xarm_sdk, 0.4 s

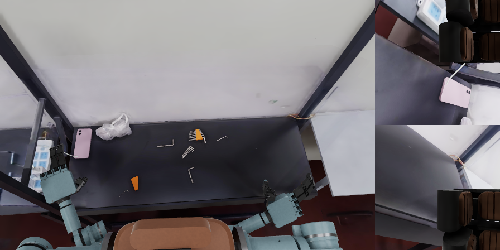R 270 -423 132, 76 0 -64, -1 100 -1, 145, tips -79 -43 124, -126 -204 92, -101 -217 86, -14 -82 62, 6 -92 53. L 357 417 145, 30 3 -95, 69 69 24, 147, tips -81 47 121, -118 210 87, -92 222 82, -12 82 61, 8 92 53. Camera -28 -20 1284, 45 -3 -89, -5 -100 1
right.set_servo_cartesian([270.4, -422.6, 132.1, -179.0, 49.8, -179.0])
right.set_gripper_position(848)
right.move_thumb(-78.7, -42.7, 123.6)
right.move_index(-125.5, -204.0, 91.5)
right.move_middle(-100.6, -217.2, 86.0)
right.move_ring(-14.2, -81.9, 61.6)
right.move_little(5.5, -91.7, 52.7)
left.set_servo_cartesian([357.3, 417.0, 145.0, 166.1, 10.5, 132.3])
left.set_gripper_position(848)
left.move_thumb(-80.8, 47.0, 120.7)
left.move_index(-118.1, 210.4, 86.7)
left.move_middle(-92.2, 222.0, 82.0)
left.move_ring(-12.1, 82.5, 61.0)
left.move_little(8.2, 91.9, 52.9)

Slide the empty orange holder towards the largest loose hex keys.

right.set_servo_cartesian([268.7, -423.4, 130.3, -179.0, 49.8, -179.0])
left.set_servo_cartesian([364.2, 401.6, 142.7, 167.7, 10.5, 128.6])
